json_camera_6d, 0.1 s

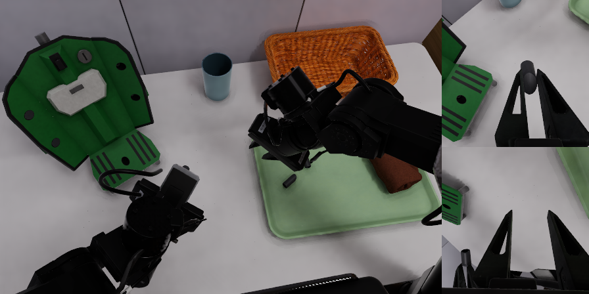R 73 12 606, -40 22 89, 78 59 20, 31. L -73 59 557, 23 -57 78, 86 50 11, 13. Camera 674, 0 -44 -90
{"right": {"position": [0.073, 0.012, 0.606], "rotation": [0.481, -0.775, 0.410, 0.781, 0.591, 0.200], "gripper": 0.031}, "left": {"position": [-0.073, 0.059, 0.557], "rotation": [0.454, -0.649, -0.610, 0.860, 0.499, 0.110], "gripper": 0.013}}

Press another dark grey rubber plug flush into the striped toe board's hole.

{"right": {"position": [0.109, 0.018, 0.614], "rotation": [0.439, -0.844, 0.308, 0.835, 0.510, 0.209], "gripper": 0.031}, "left": {"position": [-0.095, 0.061, 0.565], "rotation": [0.418, -0.728, -0.543, 0.905, 0.389, 0.174], "gripper": 0.000}}
